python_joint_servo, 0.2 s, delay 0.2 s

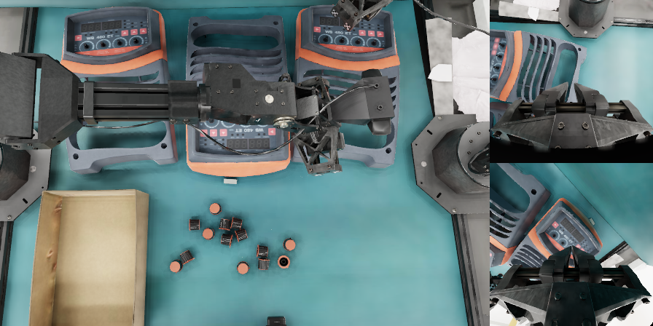R joints -49 -1 23 -1 62 1, 262 -236 126, 7 5 -100, 66 -75 1, 0. L joints 3 40 -30 0 46 -1, 35 -180 105, 3 -55 -83, -100 -7 1, 10. Camera -128 -12 675, 20 -2 -98, -2 -100 1
right.servo_j([-0.852, -0.011, 0.405, -0.016, 1.086, 0.020])
right.gripper.move(0.000)
left.servo_j([0.047, 0.703, -0.521, 0.004, 0.803, -0.019])
left.gripper.move(0.010)

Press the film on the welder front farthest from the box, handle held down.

right.servo_j([-0.854, 0.002, 0.410, -0.015, 1.080, 0.030])
left.servo_j([0.045, 0.703, -0.529, 0.008, 0.792, -0.024])
left.gripper.move(0.011)
